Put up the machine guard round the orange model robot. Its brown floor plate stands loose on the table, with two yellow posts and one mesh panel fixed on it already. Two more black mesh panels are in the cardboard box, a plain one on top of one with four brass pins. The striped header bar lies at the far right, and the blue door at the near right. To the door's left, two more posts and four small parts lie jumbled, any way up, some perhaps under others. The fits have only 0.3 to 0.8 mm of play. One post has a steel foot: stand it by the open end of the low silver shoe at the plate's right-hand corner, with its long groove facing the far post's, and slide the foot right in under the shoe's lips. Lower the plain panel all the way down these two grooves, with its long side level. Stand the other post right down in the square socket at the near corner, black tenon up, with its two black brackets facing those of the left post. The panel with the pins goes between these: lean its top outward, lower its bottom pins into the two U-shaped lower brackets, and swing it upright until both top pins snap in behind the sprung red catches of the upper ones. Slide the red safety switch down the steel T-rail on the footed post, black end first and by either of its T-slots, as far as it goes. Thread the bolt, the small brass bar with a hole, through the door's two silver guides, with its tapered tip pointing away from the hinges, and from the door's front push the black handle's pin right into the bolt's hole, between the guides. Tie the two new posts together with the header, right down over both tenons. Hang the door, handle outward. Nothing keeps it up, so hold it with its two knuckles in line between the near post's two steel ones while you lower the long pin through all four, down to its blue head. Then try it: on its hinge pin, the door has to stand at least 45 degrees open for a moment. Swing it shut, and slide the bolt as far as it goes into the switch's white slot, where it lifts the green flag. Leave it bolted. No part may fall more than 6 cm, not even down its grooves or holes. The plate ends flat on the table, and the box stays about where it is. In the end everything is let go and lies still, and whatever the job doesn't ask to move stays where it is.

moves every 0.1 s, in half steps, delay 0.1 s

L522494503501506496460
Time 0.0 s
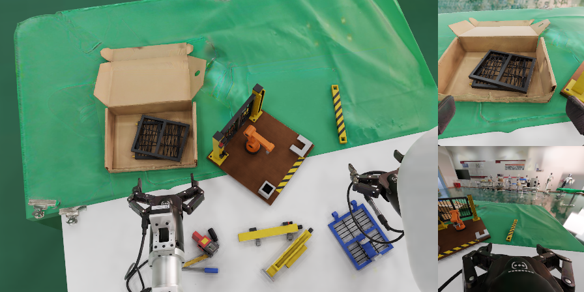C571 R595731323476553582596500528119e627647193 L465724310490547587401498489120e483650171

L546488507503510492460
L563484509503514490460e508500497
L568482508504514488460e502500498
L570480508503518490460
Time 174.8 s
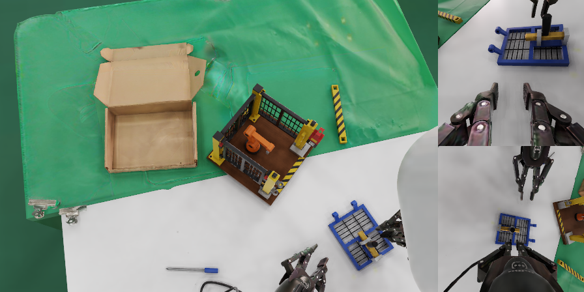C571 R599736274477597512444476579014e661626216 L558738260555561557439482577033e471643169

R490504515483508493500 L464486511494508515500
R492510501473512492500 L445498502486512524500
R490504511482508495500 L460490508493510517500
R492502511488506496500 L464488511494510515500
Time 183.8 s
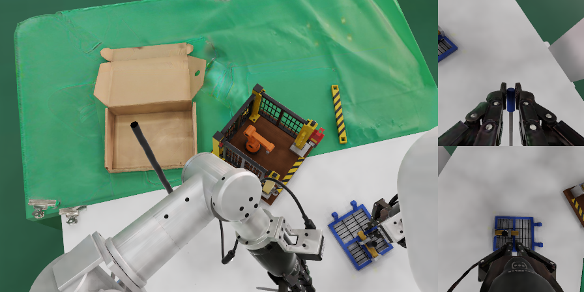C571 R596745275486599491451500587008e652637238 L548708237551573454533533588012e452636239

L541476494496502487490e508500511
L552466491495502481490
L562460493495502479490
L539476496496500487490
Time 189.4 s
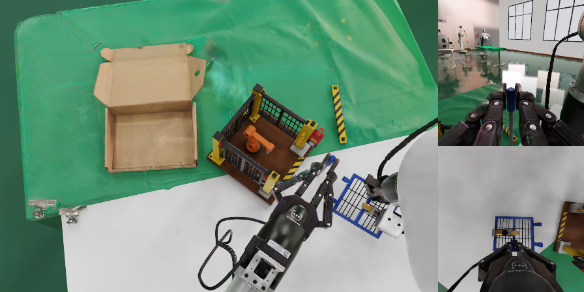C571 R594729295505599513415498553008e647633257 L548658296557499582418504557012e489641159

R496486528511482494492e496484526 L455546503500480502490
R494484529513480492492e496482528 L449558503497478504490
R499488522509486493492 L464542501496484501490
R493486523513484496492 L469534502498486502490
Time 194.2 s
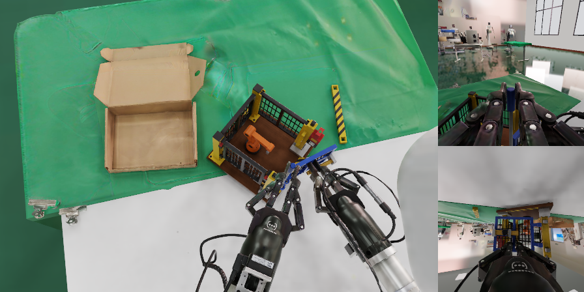C571 R554714311455518587411498454008e638649219 L534673297539501592408502539011e495639156

R495498495
R493502495
R494502497
R492500497
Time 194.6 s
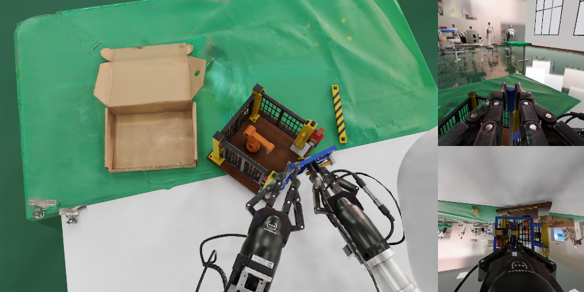C571 R553713311456517588411498455008e637650218 L534673297539501592408502539011e495639156

R491500495e494502487
R491500495e494502485
R491504495
R487502494
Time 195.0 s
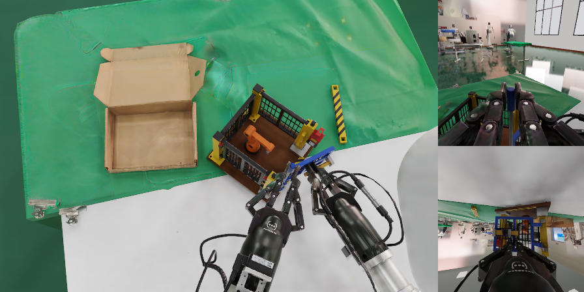C571 R552713310456517588411499455008e636650216 L534673297539501592408502539011e495639156

R489500494
R491502495
R490502497
R490500497
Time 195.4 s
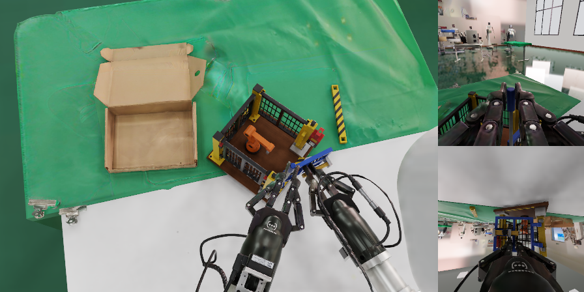C571 R551713309456517588411498455008e636651216 L534673297539501592408502539011e495639156

R492500497
R494502497
R496502497
R496500497
R496500497
R496500497
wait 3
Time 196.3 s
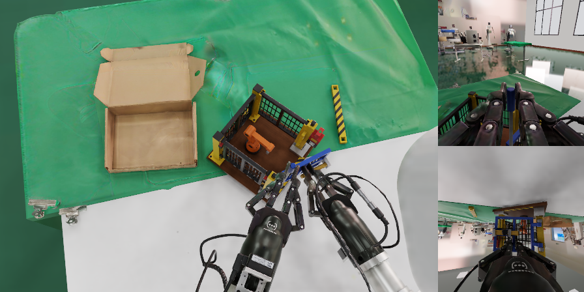C571 R550713309456517588411499455008e635651215 L534673297539502592408502539011e495639156

hold
L498502498
R498500498498500498492 L498504498
L496504497
L496506497
R504500503 L496506497502500498490
L496506499
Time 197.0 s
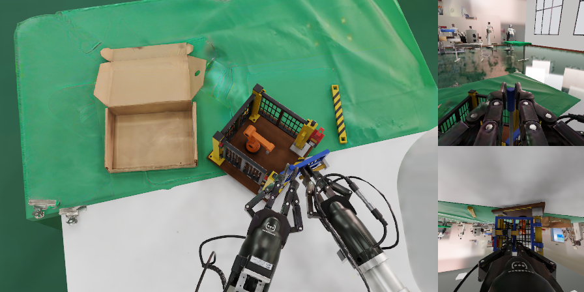C571 R549713308455518588411499455008e635651215 L534675296539501592408502539011e495639156

L498508502
L500506502
L500506500
L498506500e492502503
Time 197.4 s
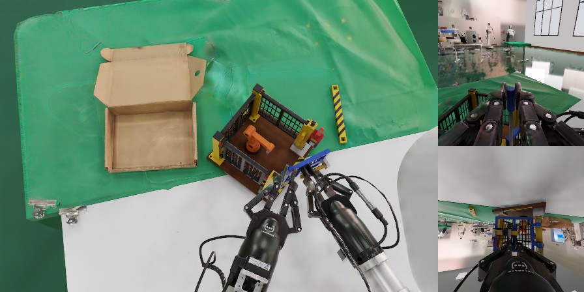C571 R549713309456518588411499455008e635651215 L534676296539501592408502539011e495640157

L498506502e490502502
L502510498
L502508500
L502506500
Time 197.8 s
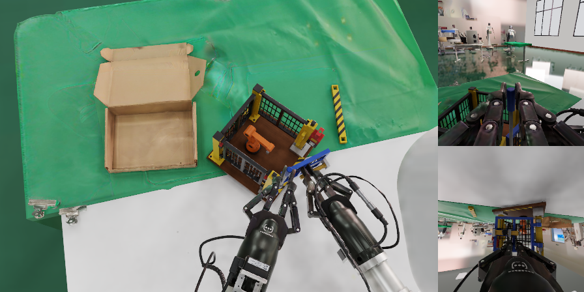C571 R549713308456518588411499455008e635651215 L533678296539501592408502539011e494641158

L500506500
L500506500
L500508500
L502506500
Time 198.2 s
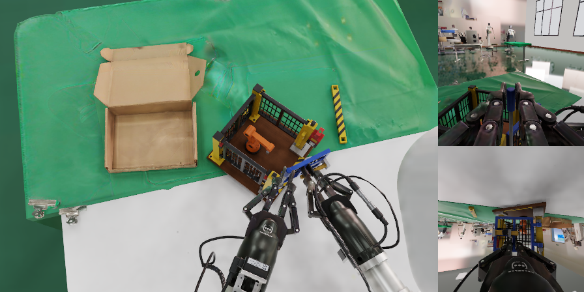C571 R550713309456518588411499455008e635651215 L533680296539501592408502539011e494642159

L502504500
hold
hold
hold
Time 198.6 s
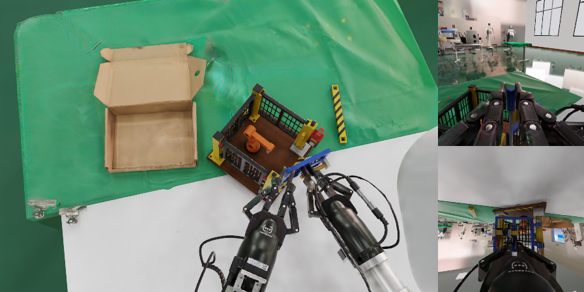C571 R550713309456518588411499455008e635651215 L533680297539500592408502539011e495642159

hold
L500508498
L500514498
L500522500
L500528500
L500520500
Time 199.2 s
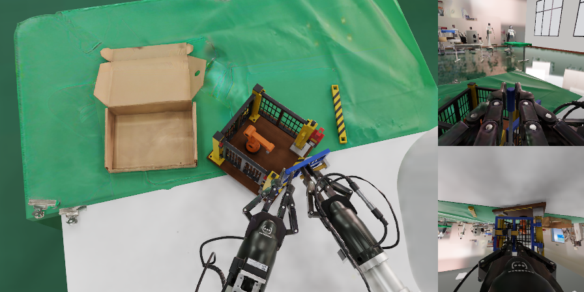C571 R549713308456518588411499455008e635651215 L533683296539500592408502539012e495643160

L500514500
L500516500
L500518500
L500520500e490508511
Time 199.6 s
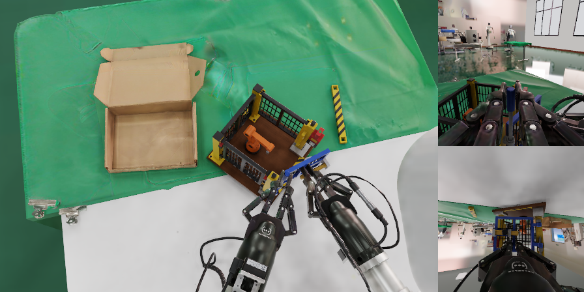C571 R549713308456518588411499455008e635651215 L533686296539500592408502539012e496645162

L500514502e489506508
L502516500
L500516500
L500518500
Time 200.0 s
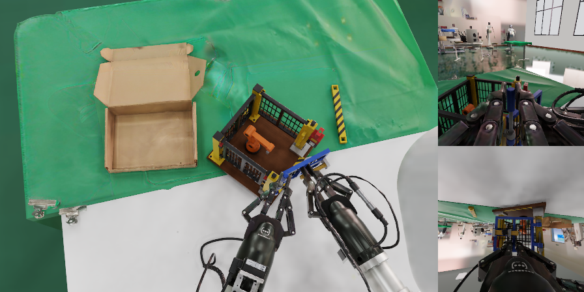C571 R549713308456518588411499455008e635651215 L533691296539501592408502539011e495646164

L500512500
L500510500
L500512500
L500514502
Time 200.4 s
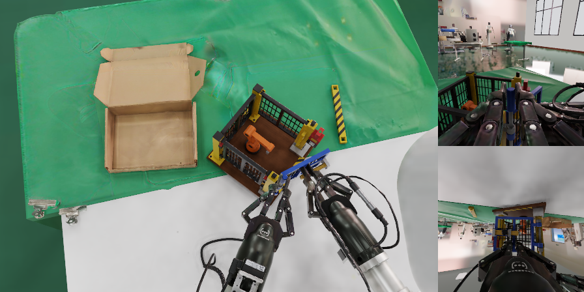C571 R549713308456518588411499455008e635651215 L533693296539500592408502539011e495647165

L500514502
L500512502
L500512500
L500516500
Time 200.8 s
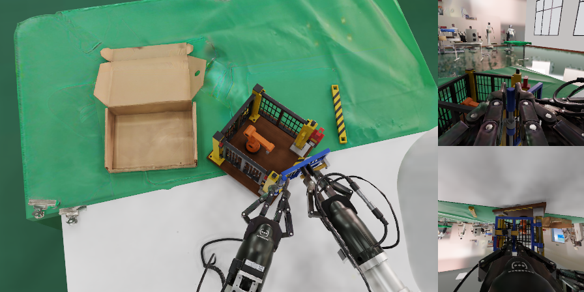C571 R550713309456518588411499455008e635651215 L534696296539500592408502539011e495649167

L498518500e491506509
L500512502e491506509
L502512500
L500508500
